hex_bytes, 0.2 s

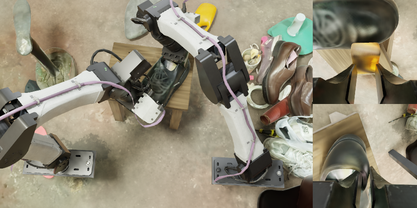R 86 962 441, 46 88 7, 81 -39 -44, 13. L -73 939 335, 32 94 10, -58 28 -76, 30. Camera 1292, 0 95 30, 100 0 0

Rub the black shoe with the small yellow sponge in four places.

800800800800800800FFF7A481B8A481083E7D8CB6
